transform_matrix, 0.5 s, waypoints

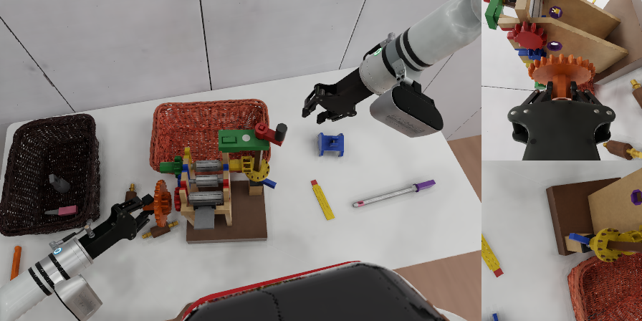R 431 -175 279, 21 41 -89, 30 84 46, 28. L 364 176 156, 53 -82 -22, -32 5 -95, 25. Camera 112 38 792, 44 -10 -89, -21 -98 0
right matrix: -0.929 0.301 0.215 0.431 0.366 0.836 0.409 -0.175 -0.056 0.459 -0.887 0.279; gripper: 0.028
left matrix: -0.785 -0.320 0.530 0.364 -0.572 0.049 -0.818 0.176 0.235 -0.946 -0.222 0.156; gripper: 0.025

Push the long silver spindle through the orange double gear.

right matrix: -0.620 0.762 0.186 0.397 0.784 0.594 0.178 -0.327 0.026 0.256 -0.966 0.183; gripper: 0.027
left matrix: -0.785 -0.320 0.530 0.364 -0.573 0.050 -0.818 0.176 0.235 -0.946 -0.222 0.156; gripper: 0.000
